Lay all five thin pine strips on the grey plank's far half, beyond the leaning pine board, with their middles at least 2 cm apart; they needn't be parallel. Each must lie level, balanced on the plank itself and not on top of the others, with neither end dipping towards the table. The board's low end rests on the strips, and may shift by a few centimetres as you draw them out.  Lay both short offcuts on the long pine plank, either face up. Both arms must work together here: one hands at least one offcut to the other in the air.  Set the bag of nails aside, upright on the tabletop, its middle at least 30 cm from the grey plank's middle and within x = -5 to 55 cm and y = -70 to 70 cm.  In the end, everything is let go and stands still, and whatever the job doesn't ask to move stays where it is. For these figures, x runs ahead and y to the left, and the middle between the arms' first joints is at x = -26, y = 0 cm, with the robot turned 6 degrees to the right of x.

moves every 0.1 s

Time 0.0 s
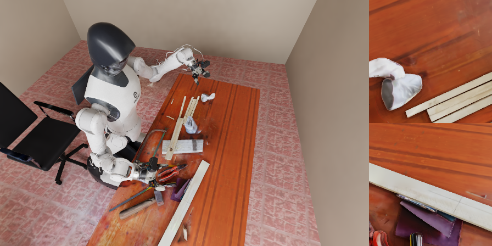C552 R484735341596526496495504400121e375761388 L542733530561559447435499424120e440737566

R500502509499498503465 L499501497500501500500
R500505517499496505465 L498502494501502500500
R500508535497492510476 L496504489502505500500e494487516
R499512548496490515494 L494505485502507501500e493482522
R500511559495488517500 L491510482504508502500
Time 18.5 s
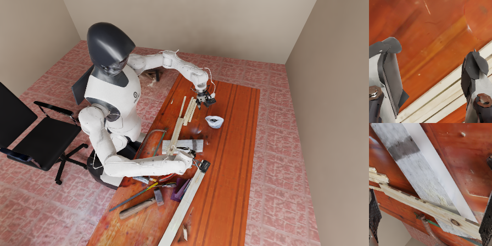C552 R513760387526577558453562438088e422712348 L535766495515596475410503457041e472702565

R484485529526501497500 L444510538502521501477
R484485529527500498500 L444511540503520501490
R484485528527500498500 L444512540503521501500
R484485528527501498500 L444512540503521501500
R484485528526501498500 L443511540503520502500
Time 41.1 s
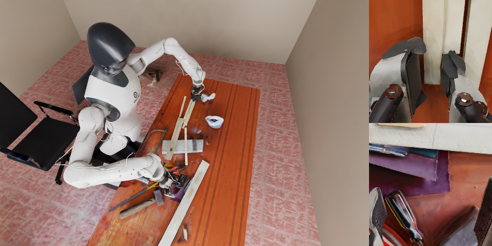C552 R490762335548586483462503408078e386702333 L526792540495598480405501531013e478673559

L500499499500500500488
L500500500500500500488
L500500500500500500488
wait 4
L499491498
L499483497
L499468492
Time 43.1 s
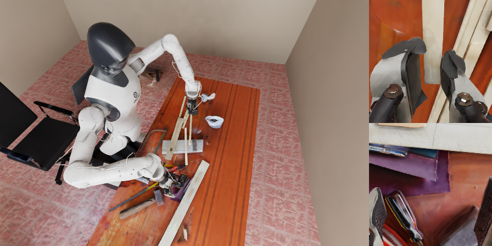C552 R490762335548586483462503408078e386702333 L515778486500598479400501507013e482659540

L484501434499495500490
L488506438500496500490
L491511441500497500490e512521465
L496514454e510524474
L497514465
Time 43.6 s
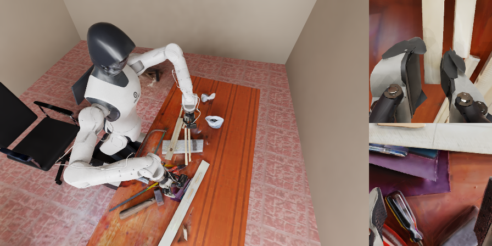C552 R490762335548586483462503408078e386702333 L511782458501598479400501501013e487665524

L500512482
L500511493
L501506498
L500502499
hold
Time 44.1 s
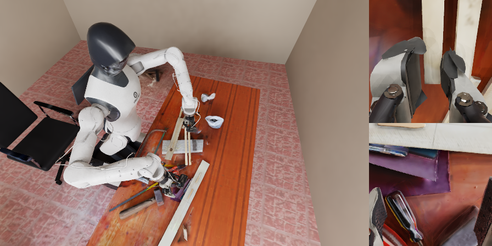C552 R490762335548586483462503408078e386702333 L511785455501598479400501501013e488669520

hold
hold
L500501500500500500514
L500501500500500500507
L500500500500500500505
hold
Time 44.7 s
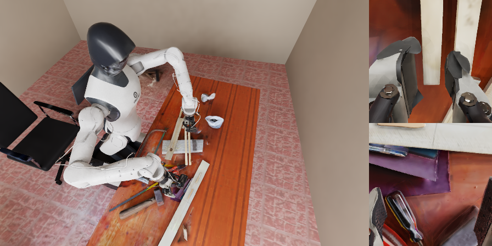C552 R490762335548586483462503408078e386702333 L511785455501598479400501501020e488668520

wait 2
L500492503
L500484505
L502475517
L502471526500502500500
L506482544500504500500
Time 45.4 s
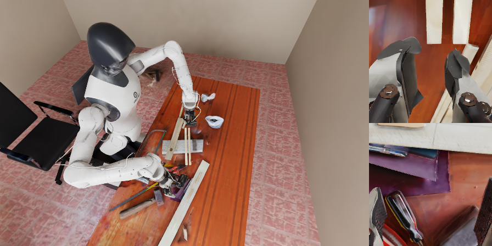C552 R490762335548586483462503408078e386702333 L512776463501598479400502503020e486663529

L508496555500505500500e491501549
L508505563501505501500e490510554
L506506561500505501500
L507507561499505501500
L507507563500505501500
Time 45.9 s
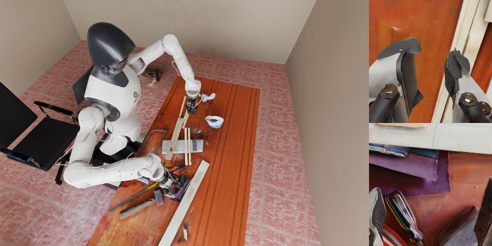C552 R490762335548586483462503408078e386702333 L516777494499598479401502515020e479665552

L509506564500505501500
L510505563500505501500e479519541
L510506563500505500500e478521538
L509507560499504500500
L508506557499504500500
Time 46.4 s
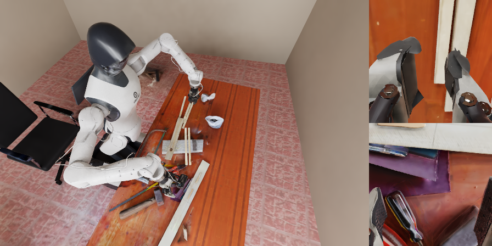C552 R490762335548586483462503408078e386702333 L521780526496598480404502527020e470672568

L508506556500504500500
L506504541500502501500
L504502527500501501500
L502501512
L501501505e502495497
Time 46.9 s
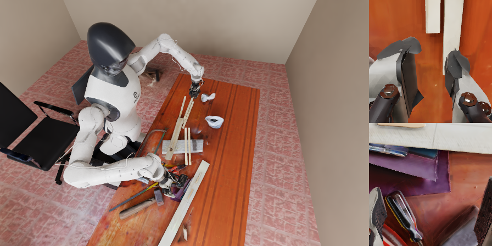C552 R490762335548586483462503408078e386702333 L523782541494598480405501531020e467675573

Le502494496
hold
hold
hold
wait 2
L502503508
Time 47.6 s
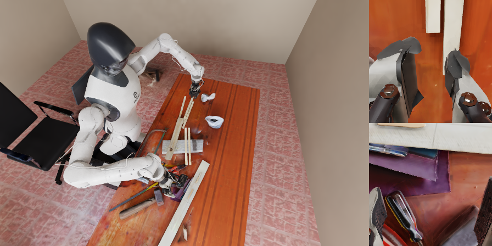C552 R490762335548586483462503408078e386702333 L523782541494598480405501531020e468675571

L505507515
L509514530
L512518540
L511518538e515505486
L508515530e515504484
